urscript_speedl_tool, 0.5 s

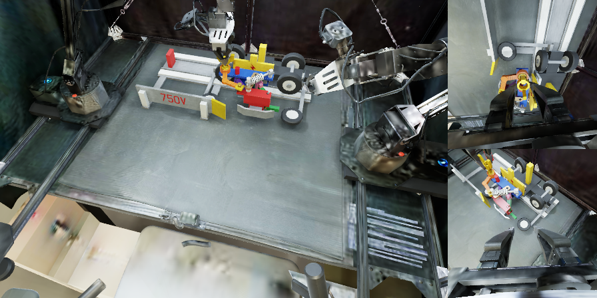R 233 497 578, -35 71 61, 86 -1 51, 44. L 1 529 731, 2 100 3, 15 -3 99, 27. Camera 708, -1 81 59, 100 1 0

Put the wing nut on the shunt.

speedl(in_tool([0.000, 0.000, 0.000, 0.00, 0.00, 0.00]), a=5) # right
rq_move(65) # right
speedl(in_tool([0.000, 0.001, 0.008, 0.00, 0.00, 0.00]), a=5) # left
rq_move(189) # left
